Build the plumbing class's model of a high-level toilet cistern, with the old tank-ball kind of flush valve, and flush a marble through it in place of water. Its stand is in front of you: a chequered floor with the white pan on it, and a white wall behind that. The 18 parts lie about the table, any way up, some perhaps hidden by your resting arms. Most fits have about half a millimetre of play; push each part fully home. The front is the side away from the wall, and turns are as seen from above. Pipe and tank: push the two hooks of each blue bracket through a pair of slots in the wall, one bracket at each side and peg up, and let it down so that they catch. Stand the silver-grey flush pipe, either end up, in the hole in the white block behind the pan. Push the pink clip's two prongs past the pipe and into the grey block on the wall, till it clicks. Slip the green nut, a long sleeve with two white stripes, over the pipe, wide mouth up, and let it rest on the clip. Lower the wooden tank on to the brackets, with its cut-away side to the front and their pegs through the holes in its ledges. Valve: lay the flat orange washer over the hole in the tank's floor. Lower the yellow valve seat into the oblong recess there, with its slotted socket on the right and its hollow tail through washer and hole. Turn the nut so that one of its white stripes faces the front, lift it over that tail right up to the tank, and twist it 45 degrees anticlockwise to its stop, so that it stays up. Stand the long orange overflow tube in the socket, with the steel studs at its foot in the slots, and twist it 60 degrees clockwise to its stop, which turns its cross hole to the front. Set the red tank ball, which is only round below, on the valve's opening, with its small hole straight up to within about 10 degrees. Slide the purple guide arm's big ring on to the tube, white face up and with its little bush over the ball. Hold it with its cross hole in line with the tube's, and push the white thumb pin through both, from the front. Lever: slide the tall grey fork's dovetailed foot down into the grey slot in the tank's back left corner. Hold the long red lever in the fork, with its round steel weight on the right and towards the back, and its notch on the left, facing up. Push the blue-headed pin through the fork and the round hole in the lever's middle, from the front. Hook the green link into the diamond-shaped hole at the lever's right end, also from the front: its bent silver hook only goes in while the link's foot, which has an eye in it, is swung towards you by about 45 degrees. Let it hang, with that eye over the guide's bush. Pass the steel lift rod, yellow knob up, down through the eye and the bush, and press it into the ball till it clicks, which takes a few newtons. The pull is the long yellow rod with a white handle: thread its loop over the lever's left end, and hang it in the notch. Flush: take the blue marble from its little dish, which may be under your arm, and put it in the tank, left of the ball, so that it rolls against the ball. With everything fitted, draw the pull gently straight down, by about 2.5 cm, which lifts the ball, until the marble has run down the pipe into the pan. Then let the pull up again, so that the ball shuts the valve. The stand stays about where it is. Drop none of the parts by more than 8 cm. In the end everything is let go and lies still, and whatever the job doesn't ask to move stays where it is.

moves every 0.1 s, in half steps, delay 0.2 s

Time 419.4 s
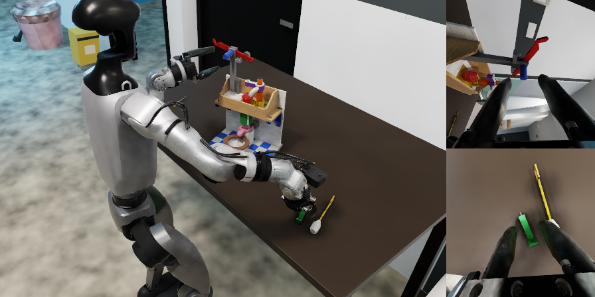C537 R555691436531588536576500435037e500631414 L497619517588484544476404513043e434664504

R500518510
R500516508
R498514506
R496510504
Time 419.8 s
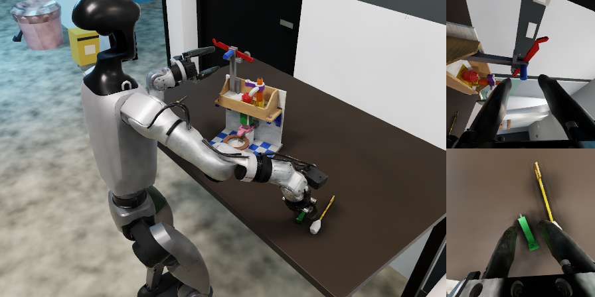C537 R556693437531588536576500435037e501633416 L497619517588484544476404513043e434664504

R496506504
R496504506
R496504506
R496504506
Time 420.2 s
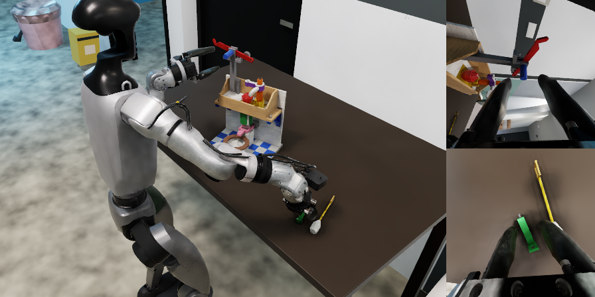C537 R556694436531588536576500434037e501633417 L497619517588484544476404513043e434664504

R496504504
R498502502
hold
hold
